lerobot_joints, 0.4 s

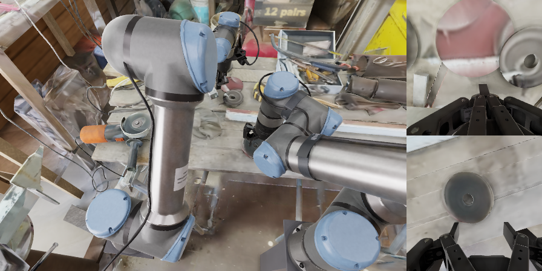R joints -40 -78 -141 -50 90 68, 305 -120 70, 1 1 -100, -32 -95 -1, 70. L joints -100 -127 -85 -63 96 52, 638 60 29, -6 12 -99, -89 -45 0, 1. Camera -111 -4 765, 54 11 -83, 12 -99 -6
{"right_j1.pos": -40.0, "right_j2.pos": -78.3, "right_j3.pos": -141.3, "right_j4.pos": -49.5, "right_j5.pos": 90.0, "right_j6.pos": 67.7, "right_grip.pos": 80, "left_j1.pos": -100.1, "left_j2.pos": -127.3, "left_j3.pos": -84.7, "left_j4.pos": -62.8, "left_j5.pos": 96.1, "left_j6.pos": 51.8, "left_grip.pos": 1}

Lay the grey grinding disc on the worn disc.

{"right_j1.pos": -39.7, "right_j2.pos": -79.5, "right_j3.pos": -140.2, "right_j4.pos": -50.3, "right_j5.pos": 90.4, "right_j6.pos": 41.1, "right_grip.pos": 80, "left_j1.pos": -100.2, "left_j2.pos": -127.4, "left_j3.pos": -85.0, "left_j4.pos": -62.1, "left_j5.pos": 96.2, "left_j6.pos": 51.5, "left_grip.pos": 0}
